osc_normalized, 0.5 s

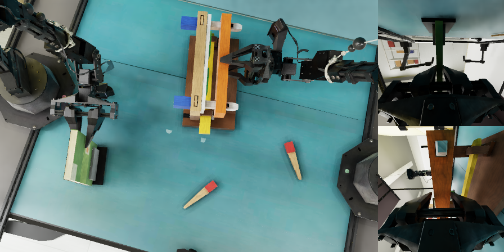R 160 -10 135, -18 98 0, -1 0 -100, 55. L -110 268 113, -95 -19 -26, 20 -98 0, 15. Camera -206 -21 979, 23 6 -97, 26 -97 0

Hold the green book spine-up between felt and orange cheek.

[0.014, -0.128, -0.002, -0.002, 0.002, 0.006, -0.79, 0.000, 0.000, 0.000, 0.000, 0.000, 0.000, 1.00]
